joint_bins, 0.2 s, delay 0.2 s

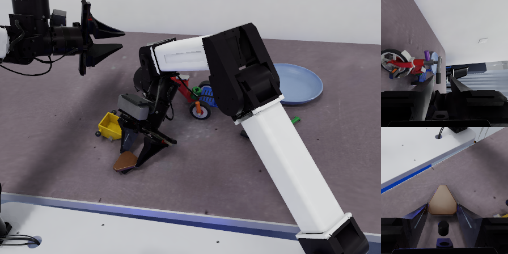R joints 46 142 116 -75 -41 -103, 217 96 23, -60 35 -72, 55 83 -5, 50. L joints -4 82 47 18 45 -65, 394 154 213, 62 -75 -22, -1 -29 96, 30. Camera -250 -122 550, 74 13 -66, 17 -99 -1

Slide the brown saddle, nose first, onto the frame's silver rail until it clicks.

135 107 105 143 127 145 105 128 128 128 128 128 128 99
